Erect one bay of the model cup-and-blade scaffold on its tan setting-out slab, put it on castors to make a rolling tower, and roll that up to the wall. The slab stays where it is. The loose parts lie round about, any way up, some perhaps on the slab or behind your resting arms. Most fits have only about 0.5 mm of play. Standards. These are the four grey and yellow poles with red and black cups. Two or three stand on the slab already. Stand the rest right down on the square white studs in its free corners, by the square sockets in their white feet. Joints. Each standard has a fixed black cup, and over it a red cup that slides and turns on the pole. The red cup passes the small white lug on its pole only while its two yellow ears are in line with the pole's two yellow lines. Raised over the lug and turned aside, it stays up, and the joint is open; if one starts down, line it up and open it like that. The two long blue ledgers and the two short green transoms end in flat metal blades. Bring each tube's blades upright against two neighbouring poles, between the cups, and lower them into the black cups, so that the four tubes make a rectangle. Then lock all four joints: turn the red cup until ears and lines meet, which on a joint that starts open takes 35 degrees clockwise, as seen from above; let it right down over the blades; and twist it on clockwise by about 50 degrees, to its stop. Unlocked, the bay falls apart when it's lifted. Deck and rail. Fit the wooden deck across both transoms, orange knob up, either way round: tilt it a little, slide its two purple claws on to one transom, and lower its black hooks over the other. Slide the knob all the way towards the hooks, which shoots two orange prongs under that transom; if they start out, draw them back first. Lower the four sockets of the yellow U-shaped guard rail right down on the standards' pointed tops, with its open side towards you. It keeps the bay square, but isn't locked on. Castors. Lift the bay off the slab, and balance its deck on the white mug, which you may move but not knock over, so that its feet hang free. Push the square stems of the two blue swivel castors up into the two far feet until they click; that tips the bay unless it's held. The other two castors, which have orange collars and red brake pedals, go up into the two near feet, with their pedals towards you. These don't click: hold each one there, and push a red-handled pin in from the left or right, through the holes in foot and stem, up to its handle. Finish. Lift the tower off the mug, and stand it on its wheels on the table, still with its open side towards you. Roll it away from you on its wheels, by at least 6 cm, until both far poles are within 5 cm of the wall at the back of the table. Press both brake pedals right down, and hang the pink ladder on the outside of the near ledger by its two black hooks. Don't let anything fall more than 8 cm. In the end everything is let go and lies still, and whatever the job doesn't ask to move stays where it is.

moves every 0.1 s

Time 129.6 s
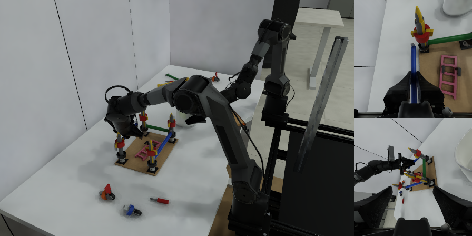C533 R507634454410532469511584553099 L455648447495583556590529466012

L499495500501499504490
L499494500500500503490
L499495500
L499496500
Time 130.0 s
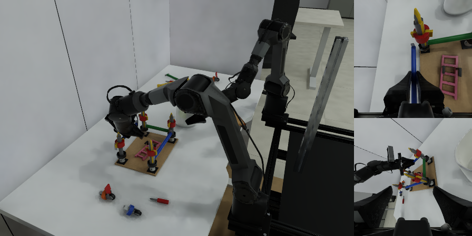C533 R507634454410532469511584553099 L455648447492582556589531466012

L499496500
L499496499
L499496499
L499497500
hold
